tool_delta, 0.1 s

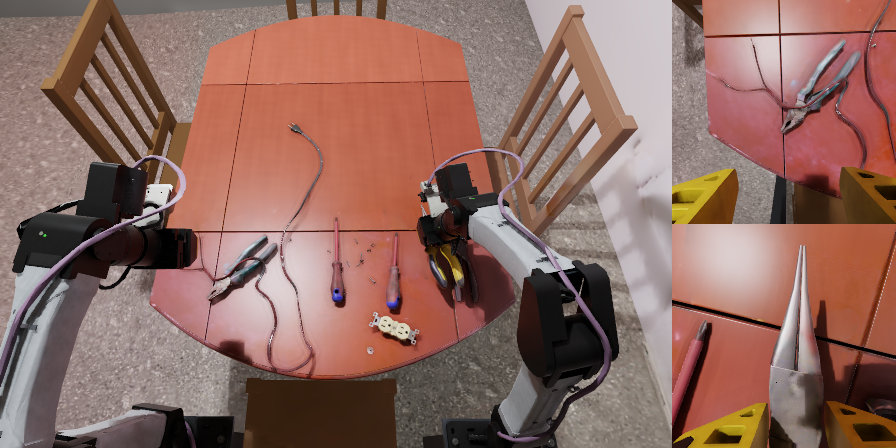R 201 815 425, -11 94 33, 96 2 26, 27. L -298 611 294, 1 92 40, 100 0 -1, 53. Camera 876, -2 88 48, 100 3 0

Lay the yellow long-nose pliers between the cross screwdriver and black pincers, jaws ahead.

R475488499489504525490 L500500500500500500501
